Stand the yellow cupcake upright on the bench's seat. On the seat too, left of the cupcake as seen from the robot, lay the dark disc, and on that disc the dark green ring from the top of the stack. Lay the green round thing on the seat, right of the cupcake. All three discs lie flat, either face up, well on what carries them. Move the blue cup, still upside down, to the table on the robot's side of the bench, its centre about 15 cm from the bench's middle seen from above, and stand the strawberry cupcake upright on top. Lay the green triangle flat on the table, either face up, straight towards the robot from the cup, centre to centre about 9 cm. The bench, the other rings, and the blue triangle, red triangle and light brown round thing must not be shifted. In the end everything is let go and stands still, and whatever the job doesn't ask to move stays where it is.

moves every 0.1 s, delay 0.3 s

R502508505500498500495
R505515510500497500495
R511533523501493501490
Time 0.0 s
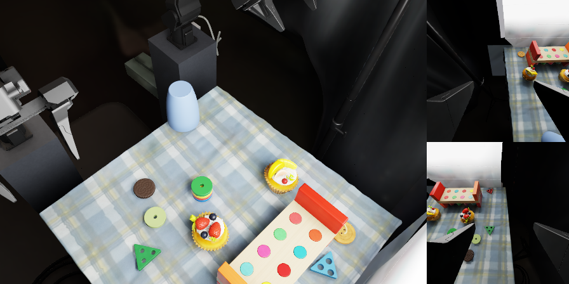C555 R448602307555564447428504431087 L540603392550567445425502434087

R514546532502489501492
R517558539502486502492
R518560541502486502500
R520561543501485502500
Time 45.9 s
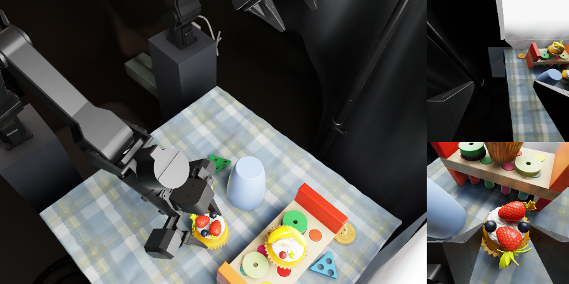C555 R503654312567570476463504407059 L541603392551565444425502434086

R519443539500495499500
R520450541500495500500
R519471533500496500500
R518488525500497500500
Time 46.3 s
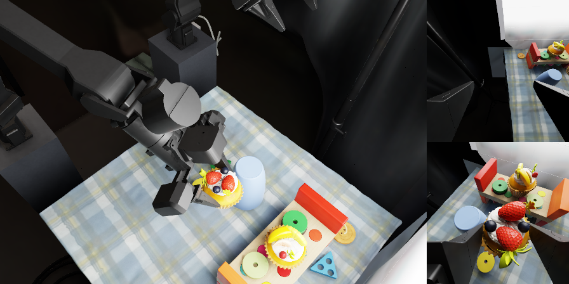C555 R509629325569570480469504405059 L541603392551565444425502434086

R514507512
R510512504
R505510500
R502503499
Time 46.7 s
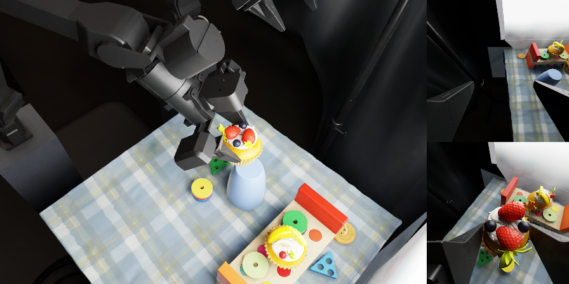C555 R516622335570570483473504404060 L541603392551565444425502434086

hold
hold
hold
hold
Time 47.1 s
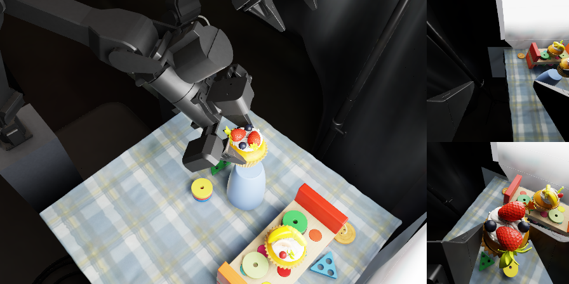C555 R518625335570570483473504404060 L541603392551565444425502434086

R501504499
R502507499
R504512498
R506514498
R506515498
R505513498
R503509498
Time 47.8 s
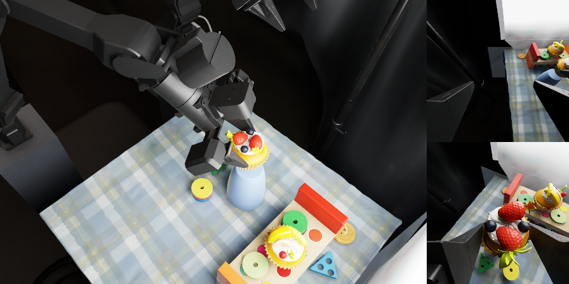C555 R519628335570570483473504404060 L541603392551565444425502434086

R502506499
R501504500500499500528
R501502500500499500528
R500502499500500500517
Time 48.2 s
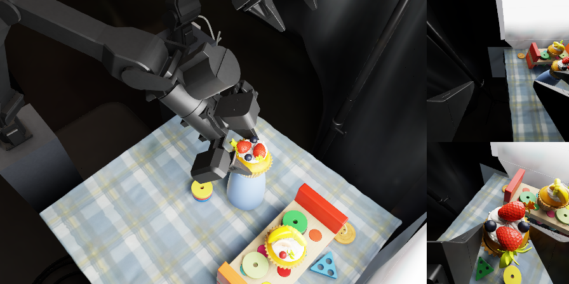C555 R521633334569570483472504404060 L541603392551565444425502434086

hold
hold
hold
hold
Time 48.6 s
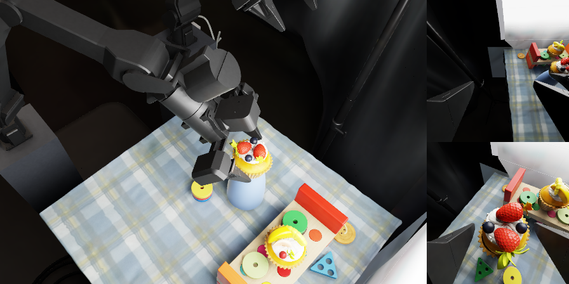C555 R521634334570570483473504404086 L541603392551565444425502434086

hold
R497493502
R493486502
R481467506
R471455509
R466452511
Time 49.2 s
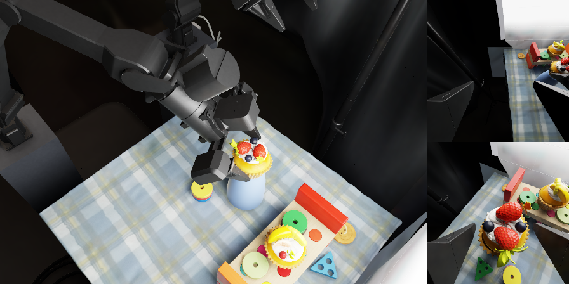C555 R520631334570570483473504404086 L541603392551565444425502434086

R465456511
R474471508
R484480505
R494493502
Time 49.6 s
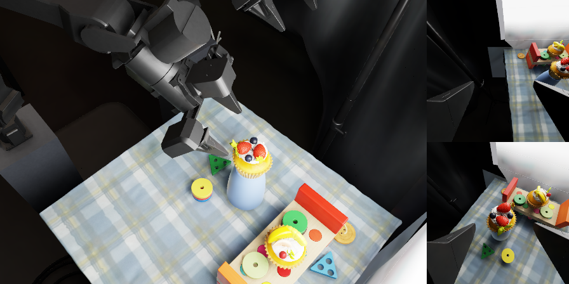C555 R507614338570570483473504404086 L541603392551565444425502434086

R498497501
hold
hold
hold
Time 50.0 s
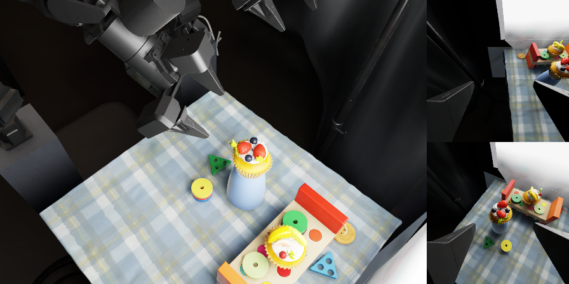C555 R503608339570570483473504404086 L541603392551565444425502434086

hold
hold
hold
hold
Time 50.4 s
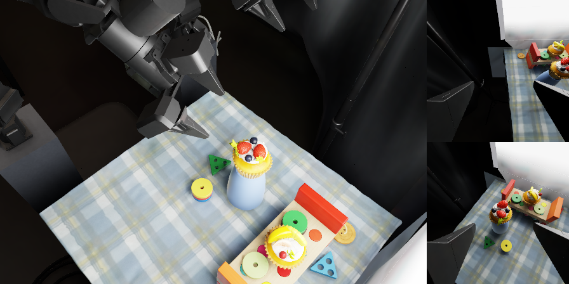C555 R503609339570570483473504404086 L541603392551565444425502434086

hold
hold
hold
hold
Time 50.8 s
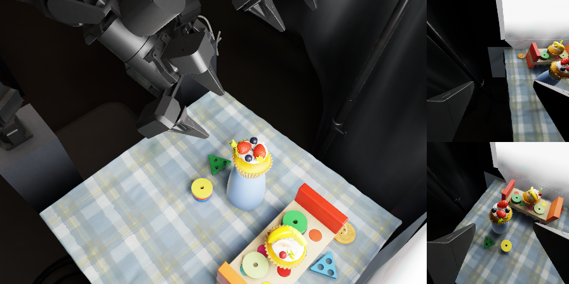C555 R503609339570570483473504404086 L541603392551565444425502434086

hold
hold
hold
hold
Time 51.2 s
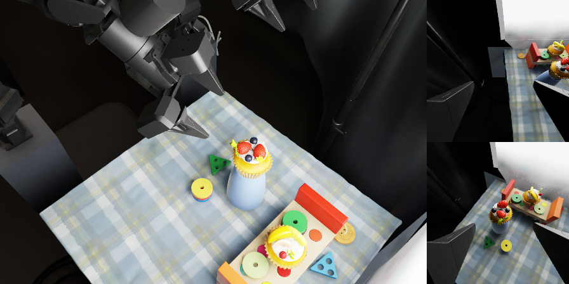C555 R503609339570570483473504404086 L541603392551565444425502434086

done
